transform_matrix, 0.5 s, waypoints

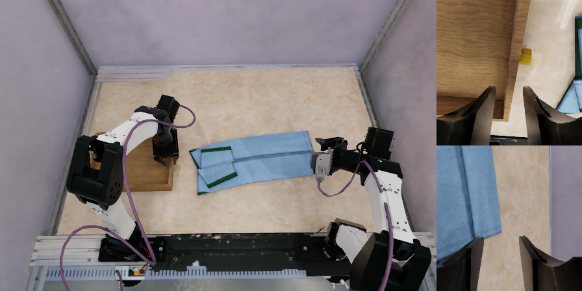R 270 -263 157, 56 69 -47, 66 -2 75, 39. L 286 211 55, 15 3 -99, 13 -99 -1, 30. Camera -181 21 949, 50 2 -86, 0 -100 -2
right matrix: -0.504 0.660 0.557 0.270 0.726 -0.025 0.687 -0.263 0.467 0.751 -0.467 0.157; gripper: 0.039
left matrix: 0.980 0.129 0.153 0.286 0.127 -0.992 0.026 0.211 0.155 -0.006 -0.988 0.055; gripper: 0.030

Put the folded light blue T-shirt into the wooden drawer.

right matrix: -0.506 0.660 0.556 0.270 0.725 -0.024 0.688 -0.263 0.467 0.751 -0.466 0.157; gripper: 0.040
left matrix: 0.672 0.424 0.607 0.311 0.484 -0.872 0.073 0.130 0.560 0.244 -0.792 0.075
